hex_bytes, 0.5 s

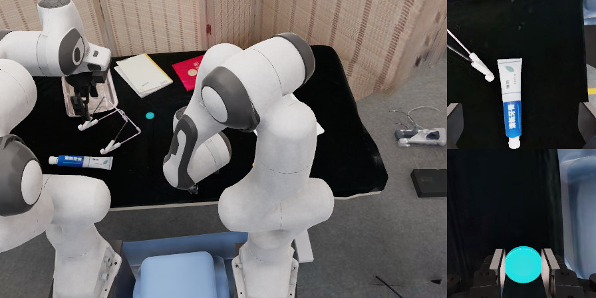R -91 1151 742, -1 100 -2, -3 -2 -100, 27. L -369 889 833, 0 100 -2, -5 -2 -100, 85. Camera 1190, 0 79 61, 100 0 0

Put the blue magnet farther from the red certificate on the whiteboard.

A2956672F80680B6D5FEB800800800800800800000
